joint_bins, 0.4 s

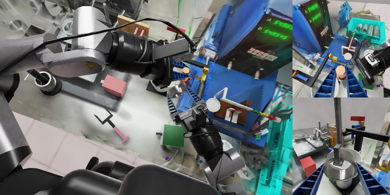R joints -4 -47 27 -132 154 -18 98, 396 -36 212, 71 69 -14, 70 -71 3, 68. L joints -76 70 -43 -116 -76 -46 -85, 403 -18 378, 30 -80 -51, -94 -35 0, 19. Camera 159 44 882, 26 3 -96, 33 -94 6

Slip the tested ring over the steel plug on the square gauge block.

89 80 134 120 64 89 117 126 143 111 143 172 172 96 208 0
